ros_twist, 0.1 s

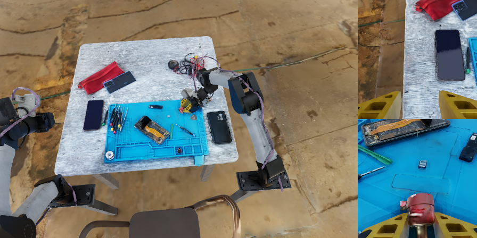R 372 -105 16, -37 80 -47, 91 41 -2, 22. L 254 435 215, 69 0 -72, 0 -100 0, 35. Camera -168 -43 896, 48 -3 -88, -8 -100 -1

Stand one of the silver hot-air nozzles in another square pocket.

right_twist: {linear: {x: -0.005, y: 0.001, z: 0.063}, angular: {x: 0.04, y: -0.01, z: 0.00}}
right_gripper: {position: 0.016}
left_twist: {linear: {x: 0.000, y: 0.000, z: 0.000}, angular: {x: 0.00, y: 0.00, z: 0.00}}
left_gripper: {position: 0.035}
